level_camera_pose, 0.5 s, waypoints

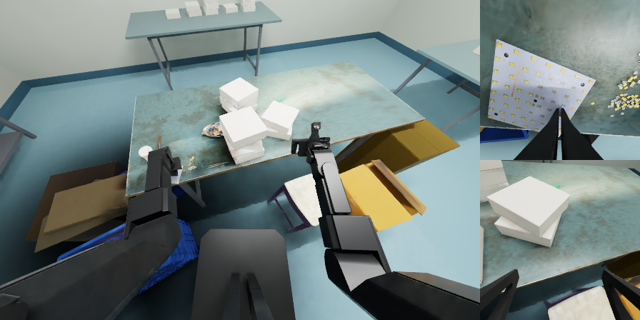R 296 513 395, 10 52 85, 99 -13 -3, 99. L -317 656 297, 0 100 0, 94 0 35, 2. Base. Camera 672, 0 87 50, 100 0 0
R574628349510552585599487497099 L421664324500600500594500535002 B500500500

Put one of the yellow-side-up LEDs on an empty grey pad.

L420664324500600500594500535012
